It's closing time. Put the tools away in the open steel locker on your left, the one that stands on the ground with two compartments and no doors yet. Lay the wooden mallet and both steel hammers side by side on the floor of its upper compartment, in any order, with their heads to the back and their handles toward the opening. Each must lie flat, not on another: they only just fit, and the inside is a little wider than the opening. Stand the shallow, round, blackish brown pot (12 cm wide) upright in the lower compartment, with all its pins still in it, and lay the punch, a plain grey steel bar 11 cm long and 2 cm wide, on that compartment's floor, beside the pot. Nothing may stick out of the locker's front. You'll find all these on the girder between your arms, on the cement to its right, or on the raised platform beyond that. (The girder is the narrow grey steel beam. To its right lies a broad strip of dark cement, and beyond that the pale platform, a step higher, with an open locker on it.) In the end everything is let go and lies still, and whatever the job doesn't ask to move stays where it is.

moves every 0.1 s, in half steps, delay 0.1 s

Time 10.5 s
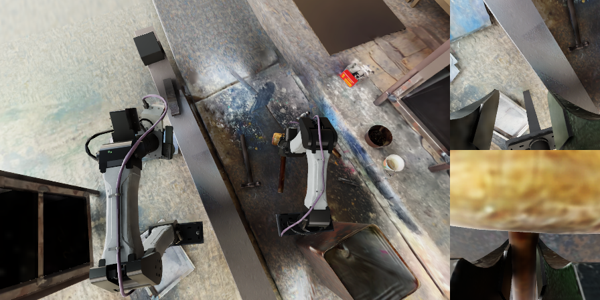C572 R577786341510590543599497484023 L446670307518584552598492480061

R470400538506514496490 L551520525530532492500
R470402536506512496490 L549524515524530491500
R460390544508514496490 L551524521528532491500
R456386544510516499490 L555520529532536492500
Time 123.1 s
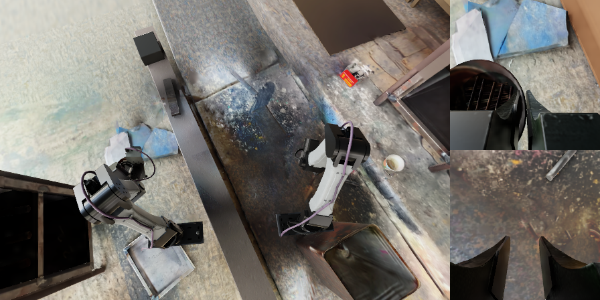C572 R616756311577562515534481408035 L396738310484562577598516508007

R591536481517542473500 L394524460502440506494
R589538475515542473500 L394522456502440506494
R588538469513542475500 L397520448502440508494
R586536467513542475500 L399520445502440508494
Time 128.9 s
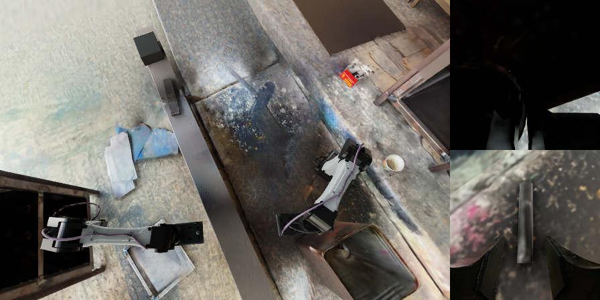C572 R660792300589537472469504405050 L313767237412547500509516598007

R500510498 L443530485498512494494
R498508496 L458526492498512492494
R498508496 L470530496499512490494
R498508496 L478532501497510490494
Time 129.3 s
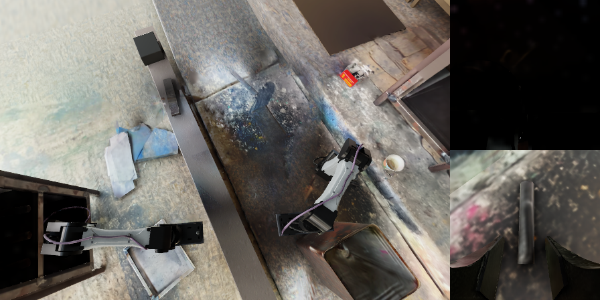C572 R661792300589536472469505405050 L304771233412547501510516598007

R496508496 L478530501497508490494
R496508496 L482526501499508490494
R496508496 L486518501498508492494
R496508498 L488514501498508494494
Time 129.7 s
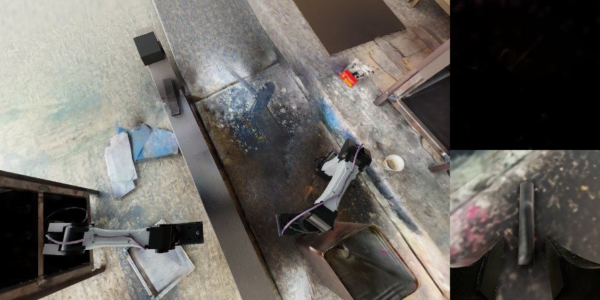C572 R661792300589536472469505405050 L302776233414550502511516598007

R496508496 L488514501498508496494
R496508498 L488518501498508496494
R496508498 L488518499498508496494
R496508498 L490512499498508496494
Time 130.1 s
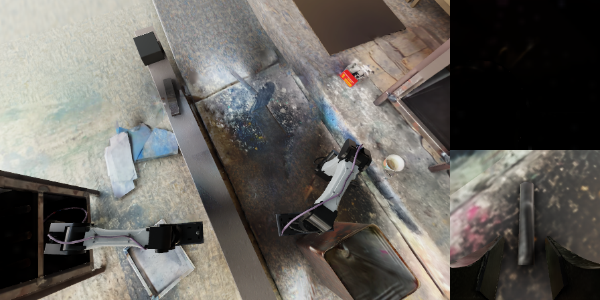C572 R661792300589536473469505405050 L301778233415552501511516598007

R496508498 L490504499498506496494
R496508498 L490498501498508498494
R496508498 L488496501498508500494
R496508498 L490496501498508500494
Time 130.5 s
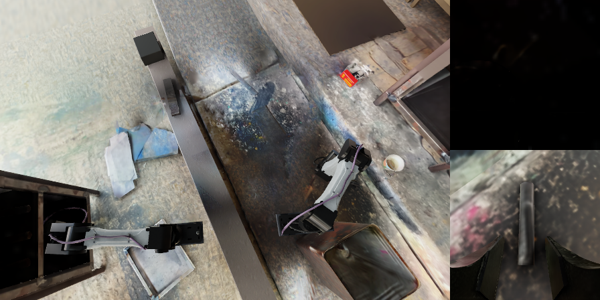C572 R661792300589536473469505405050 L301780233415553501511516598007

R496508498 L490496501498508500494
R496508498 L492498502
R496508498 L494500502
R496508498
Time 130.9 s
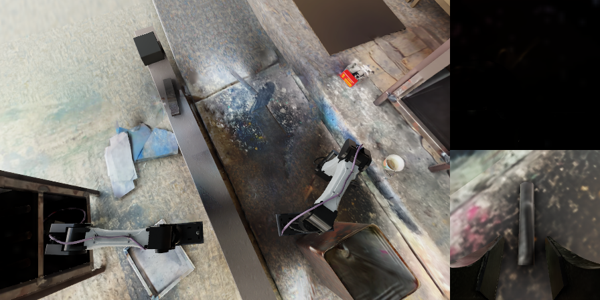C572 R661792300589536473469505405050 L300779232415553503514517598007

R496508498
R496508498
R496508498
R496508498
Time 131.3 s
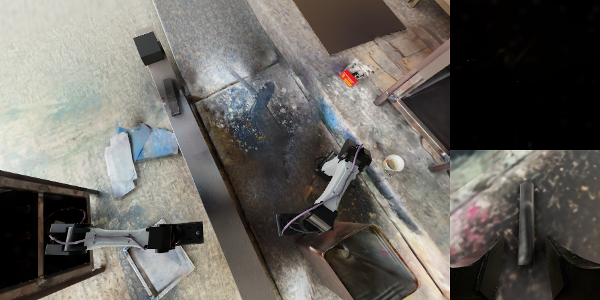C572 R661792300589536473469505405050 L300780233416554504515517597007

R496508498
R496508498
R496508498
R496508498
R496508498
R496508498
R496508498500500504460 L500498500500498500522
R496508498500500504460 L500498500500498500522
R496508502502498504465 L500498500500498500518
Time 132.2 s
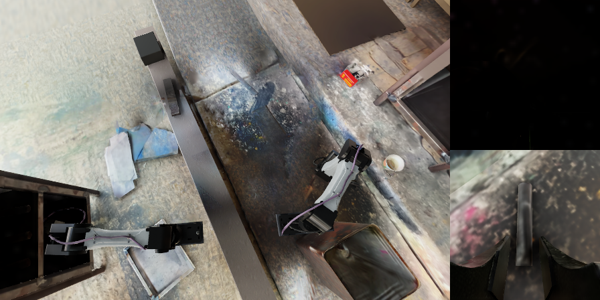C572 R661792299589536471468504405027 L300780233416553504515517597019

R494506508502496504482
R494506508502496504483
R494506508502496504482
R494508506
R494506508
R494506508502496504490
R494506508 L494476500502500502500
R494508508 L488452501502500504500
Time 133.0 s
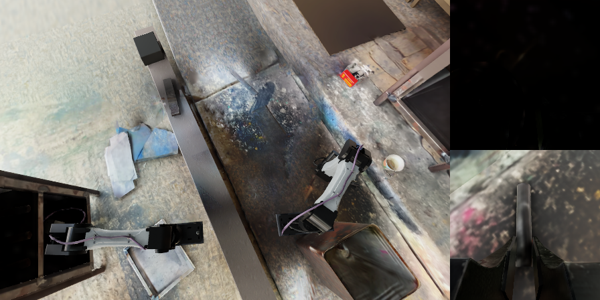C572 R661792298589535471468504405019 L299780233415553504515517597028

R494480508502496504490 L514424499503502512500
R492452508502496504490 L538392496503504520500
R479428519502490506490 L549390491503502520500
R472404535502484504490 L541398486503502520500
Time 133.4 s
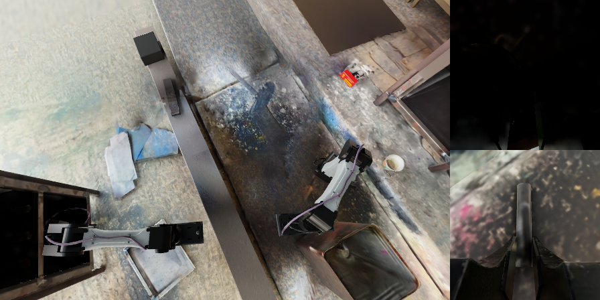C572 R659792296588538472469501405019 L308776232416555504515516597028

R481384559506482498490 L539416488503502516500
R477384585510474495490 L549436491501502510500
R465392594508468494490 L554444493502504508500
R464412582506468496490 L542448494502504508500
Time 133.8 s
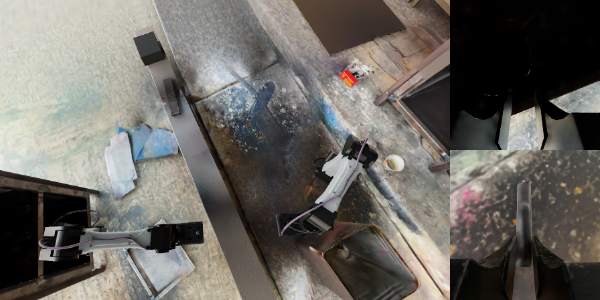C572 R651783297587545479478497402018 L320770230416554502513516598028

R456420578506466496490 L544448492502506508500
R454422578506462496490 L548448493500506508500
R468426574510470493490 L534452498500508508500
R465424584512466493490 L536454508500514508500
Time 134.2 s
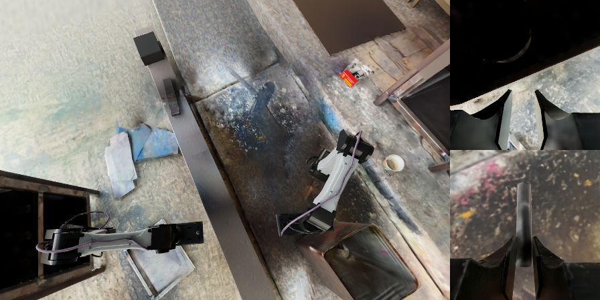C572 R641779302586550493497492400018 L332769228417556502513516598028

R459422586512462495490 L541454518498522506500
R468424580514468493490 L535456518500520506500
R460424582514464495490 L534452532498530504500
R454426582514462495490 L534446544498538502500
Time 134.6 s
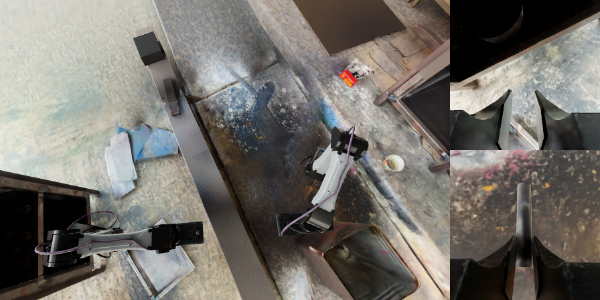C572 R633776308584554507514491401018 L341767230419559506519515597028

R462428576514466495490 L530450542498536502500
R454426580514462495490 L531448554500544500500
R450426583516460497490 L541454564500550496500
R464430574516468495490 L537466554500542494500
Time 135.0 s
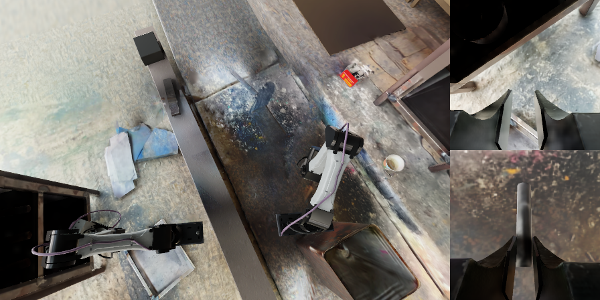C572 R624773312579558521532490406018 L347762234421559517532517593028

R456428578518464495490 L543468562500548492500
R448426577518462497490 L552470573501554488500
R432422578516454499490 L572468584501560484500
R423418584518448499490 L575464590501564484500
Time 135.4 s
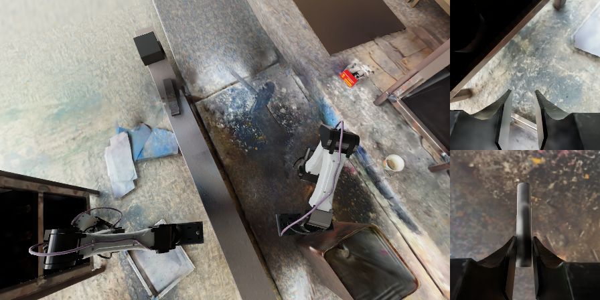C572 R615770316572561534549490413018 L352757241427561530550517585028

R423420588520448501490 L581466588503566484500
R422420582520448501490 L590470587503566480500
R418420580520446503490 L598472583503566480500
R414420580520446503490 L604472584503566480500
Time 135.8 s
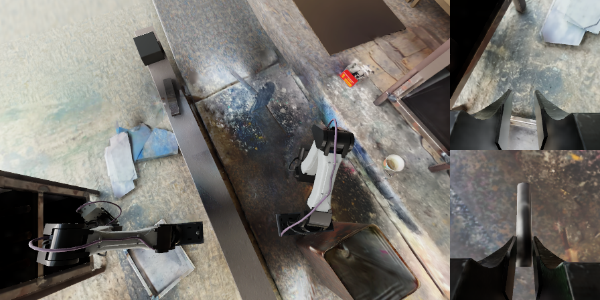C572 R603766321558565549569493428018 L359751251440564548571516568028

R438428571522460501490 L587484563505550482500
R436428569522460501490 L591486559505548480500
R430428564522456501490 L599482559505550480500
R441430559522464499490 L585482551505542482500
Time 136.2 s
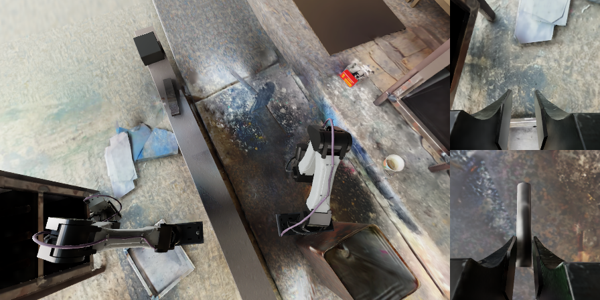C572 R593762325544567560583496444018 L367748260455567559586513550028

R430426564524460501490 L591476555507544484500
R424424564524456501490 L599478553507546482500
R439426561524464501490 L590482545507538484500
R429424558524460503490 L596476547507540484500
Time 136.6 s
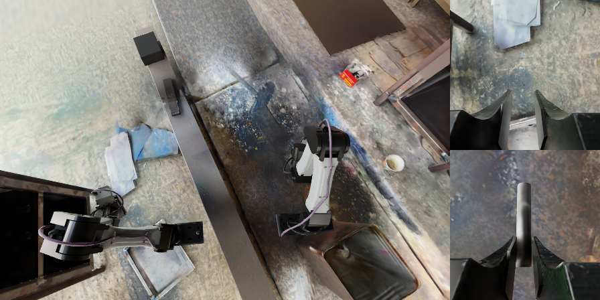C572 R584759327530568567592499460018 L375744266469569565594511533028

R423426552522456503490 L602474547507544484500
R433432547522464501490 L592478541507536484500
R426430544522458503490 L596476543507540482500
R420430540520454505490 L606476542507542480500
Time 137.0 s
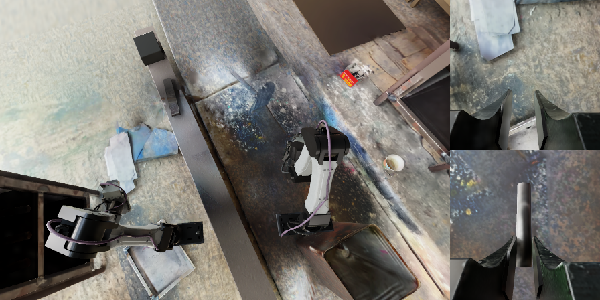C572 R576756330516567572597503476018 L383741272480569569598510518028

R434432537520462503490 L596478535507536482500
R422428538522458505490 L602472535507540482500
R414428530520454505490 L608470536507544480500
R429436526518462505490 L597474529507536480500
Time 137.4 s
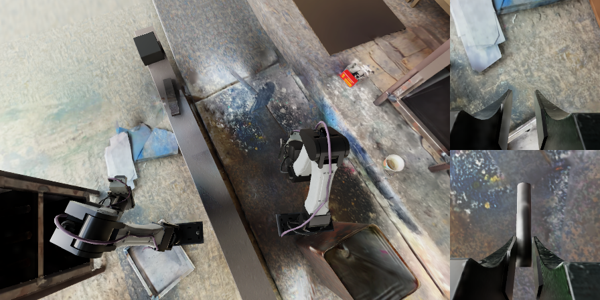C572 R568752332502566575600505493018 L390738277493570571600509501028

R421430524520458505490 L602470531507540480500
R417428520522454507490 L607466530505542480500
R427434518520462505490 L597468527505538480500
R419430518522458507490 L599462527507540480500
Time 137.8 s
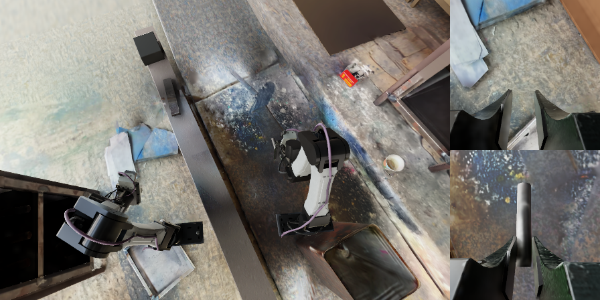C572 R558749331486565574599508511018 L400735283508570571598507483028

R415428514522454507490 L601460525507542478500
R427430514522460507490 L587462525507536480500
R419426508524456507490 L591454525507538480500
R414426503524454509490 L599450523507542480500
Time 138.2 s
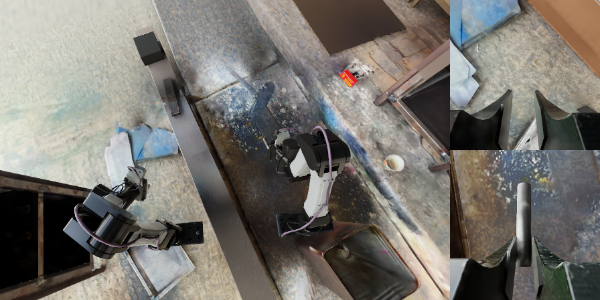C572 R550746331472563572595511528018 L409732287522569569594504466028

R424432504522460507490 L589456519505536480500
R418428500524456509490 L593452517505538480500
R416426496525454511490 L599450513503542478500
R426428498524460509490 L592452511505536480500
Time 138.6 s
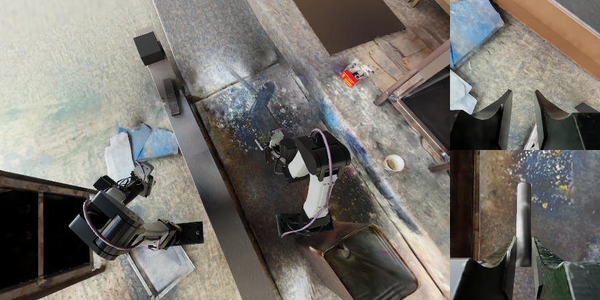C572 R541743328458561567589513544018 L418728291535569564586503449028

R418426492525456511490 L596446509505538478500
R413424487525452511490 L600444507503542478500
R422428490523458511490 L590448507501536478500
R419426484525456513490 L594444503501538478500
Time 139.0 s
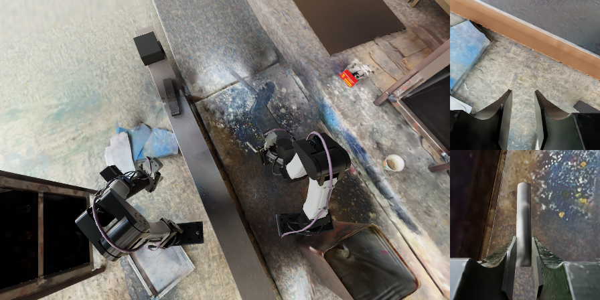C572 R533739325445558560579514559018 L428723295548567556574503433028

R417424480525454513490 L600440499501540476500
R427428484525460513490 L590446497501536478500
R421426478525456513490 L594442497501538476500
R417424474527454515490 L598438493499540476500
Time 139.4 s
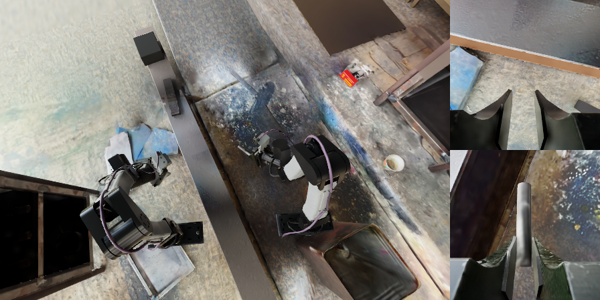C572 R525736321433554552568514572018 L437719298559566546560503420028

R427428478525460513490 L589442491497534478500
R421424474527456515490 L593440489497536478500
R419422470527454517490 L597440485495538478500
R429426476527460515490 L587444485495534478500
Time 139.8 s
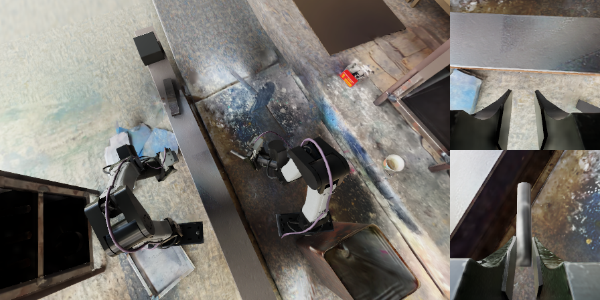C572 R517733316424551541554514583018 L446714301568564535544503410028

R423422472527458517490 L591444483493536478500
R419418470529456520490 L593446479491538478500
R427422478527462519490 L583456476489532477500
R425420478529460520490 L584464472487532477500
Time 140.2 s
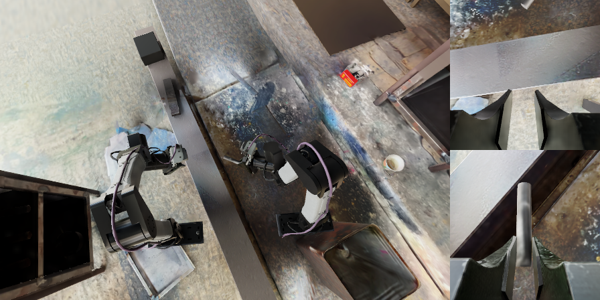C572 R510731309417547529539513591018 L457707304574563523524507403028

R431420480529462520490 L578474466483530477500
R429418478529462522490 L578472470483530479500
R435420483527466521490 L568472470485526479500
R443424487525472519490 L558478469483520481500
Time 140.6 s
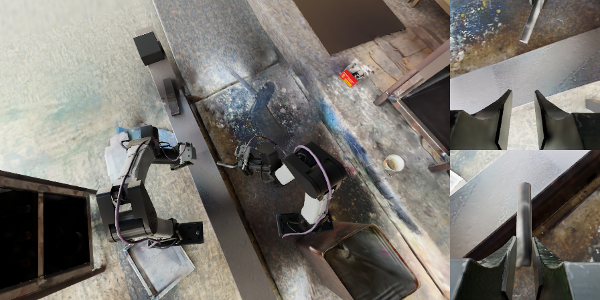C572 R503728305412543519526511596018 L466706305578562511509507401028

R446426489523474519490 L550484467483516481500
R450426491523476519490 L548486466483514481500
R452428493523478519490 L544486466483512483500
R454428494523480517490 L542484468483510483500
